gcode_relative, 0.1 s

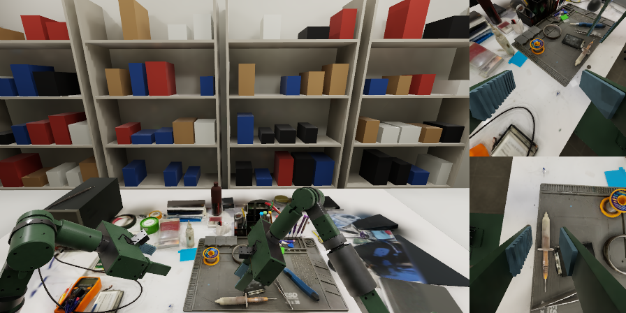R 590 -19 88, -2 53 -85, 100 3 0, 36. L 593 200 153, 46 -54 -71, -76 -65 0, 86. Base. Camera 123 -2 594, 95 0 -32, -1 -100 0

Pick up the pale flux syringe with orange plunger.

T1 G91 G1 X-0.7 Y0.2 Z-2.2 A0.0 B0.2 C0.0 S34.9
